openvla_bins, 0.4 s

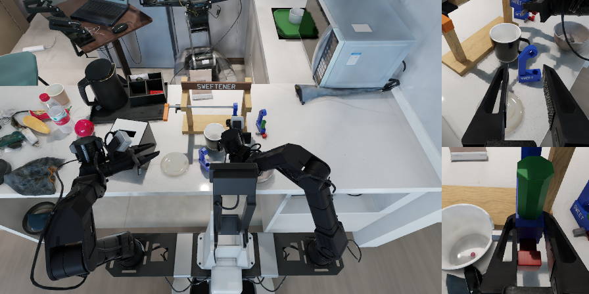R 55 -74 956, 0 -63 78, 100 -2 -1, 21. L -213 6 779, 79 -35 51, 59 68 -44, 28. Camera 904, 1 -55 -84

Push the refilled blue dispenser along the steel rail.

119 128 128 128 128 128 0 128 128 128 128 128 128 73
